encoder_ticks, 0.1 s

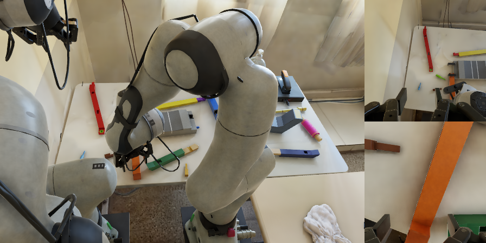R joints 27 7 16 -158 10 158 12, 252 57 30, -13 0 -99, 38 -92 -5, 87. L joints 10 -63 -4 -139 -5 101 2, 312 223 530, 42 4 -90, 9 -100 0, 48. Camera -317 -1 922, 66 -13 -74, -12 -99 7
2357,2123,2233,251,2158,3845,2181,87,2159,1335,2001,465,1996,3199,2073,48

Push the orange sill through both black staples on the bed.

2381,2065,2242,186,2112,3899,2203,87,2159,1335,2001,465,1996,3199,2073,48
